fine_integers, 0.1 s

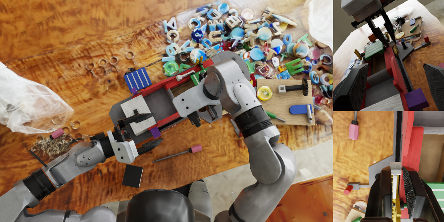R 297 -79 129, -11 18 -98, 87 50 -1, 12. L 231 28 158, 42 -89 -15, -82 -31 -47, 60. Camera 117 -2 846, 23 1 -97, 4 -100 0
29722,-7942,12851,-14754,-25541,-1438,1157,23112,2838,15849,14547,-15405,17306,5995

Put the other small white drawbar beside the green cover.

29985,-7758,12950,-14855,-25500,-1702,0,23033,2855,15553,14636,-15311,17180,6044
